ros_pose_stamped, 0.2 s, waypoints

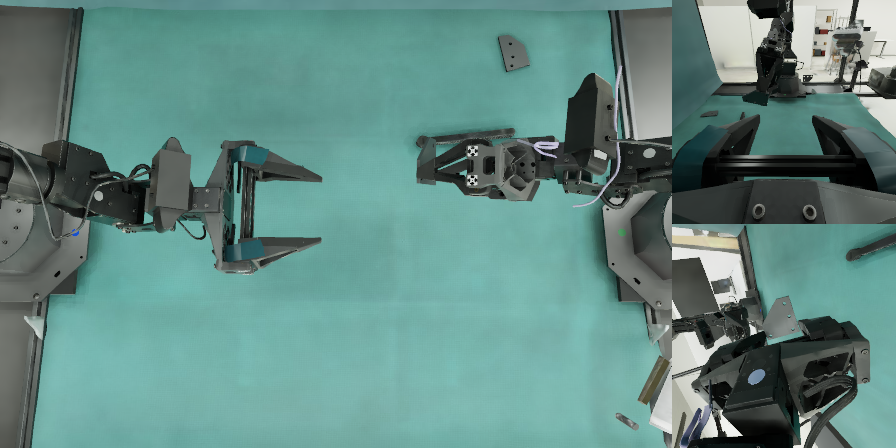R 53 -105 152, 14 86 -50, 19 -52 -84, 54. L -2 46 181, -1 -100 0, -100 1 0, 65. Camera -150 13 786, 21 0 -98, 1 -100 0
right_pose: {position: {x: 0.0526, y: -0.1055, z: 0.1518}, orientation: {x: -0.864, y: -0.048, z: -0.106, w: 0.489}}
right_gripper: {position: 0.0536}
left_pose: {position: {x: -0.0020, y: 0.0459, z: 0.1807}, orientation: {x: 0.498, y: -0.502, z: 0.498, w: 0.502}}
left_gripper: {position: 0.0654}

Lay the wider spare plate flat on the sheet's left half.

right_pose: {position: {x: 0.0093, y: -0.0444, z: 0.1787}, orientation: {x: -0.775, y: -0.026, z: -0.055, w: 0.630}}
right_gripper: {position: 0.0130}
left_pose: {position: {x: -0.0023, y: 0.0460, z: 0.1805}, orientation: {x: 0.498, y: -0.502, z: 0.498, w: 0.502}}
